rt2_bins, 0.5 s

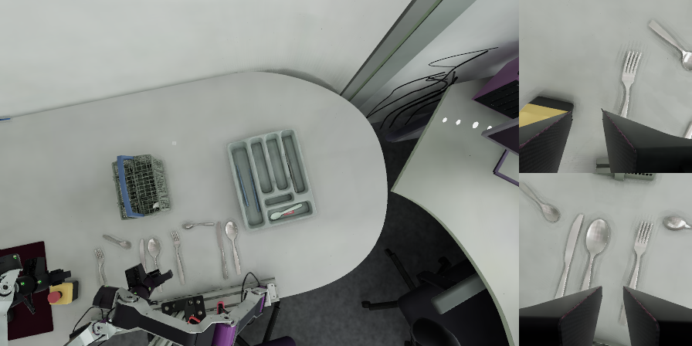R 175 40 152, 18 4 -98, 21 -98 0, 21. L 223 376 129, -9 0 -100, 7 -100 0, 25. Camera 348 -358 1094, 10 -2 -99, -20 -98 0

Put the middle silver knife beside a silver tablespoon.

0 130 117 132 128 129 134 192 128 128 128 128 128 128 181
